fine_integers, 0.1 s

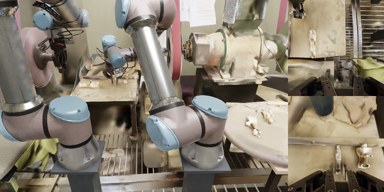R 641 175 21, 34 1 -94, 2 -100 0, 25. L 459 420 173, 0 1 -100, -100 0 0, 49. Camera -564 -15 565, 88 0 -48, 0 -100 -1
64051,17511,2075,-30864,-246,-5487,2549,45903,42015,17311,-22158,22179,37,4898

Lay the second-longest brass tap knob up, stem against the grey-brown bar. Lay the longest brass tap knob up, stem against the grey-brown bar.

63811,17267,4801,-30868,-242,-5472,2589,45900,42013,17311,-22163,22195,47,4972
